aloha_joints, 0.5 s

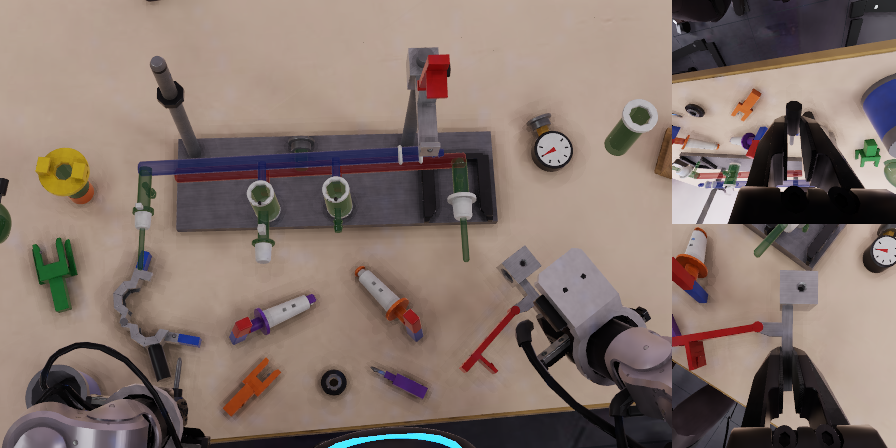R joints -7 -67 -11 -36 72 74 1, 231 -189 51, 45 29 -84, 55 -83 1, 9. L joints -7 73 4 -38 33 -62 -73, 166 179 55, 25 -11 -96, 16 98 -8, 12. Camera 82 29 927, 28 -2 -96, -6 -100 0
[-0.121, 1.266, 0.071, -0.656, 0.570, -1.083, -1.272, 0.15, -0.118, -1.174, -0.186, -0.634, 1.261, 1.293, 0.020, 0.11]

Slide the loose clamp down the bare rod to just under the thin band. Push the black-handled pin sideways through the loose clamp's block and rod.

[-0.075, 1.230, 0.194, -0.565, 0.449, -1.074, -1.175, 0.00, -0.124, -0.987, -0.277, -0.664, 1.480, 1.294, -0.210, 0.00]
